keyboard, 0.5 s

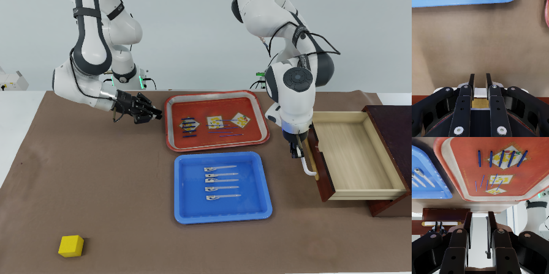R -162 717 623, 82 56 10, -12 -1 99, 20. L 320 741 477, 27 96 0, -3 1 100, 19. Camera 875, 2 81 59, 100 -2 0

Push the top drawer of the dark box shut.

R> x1 L> r1 j1
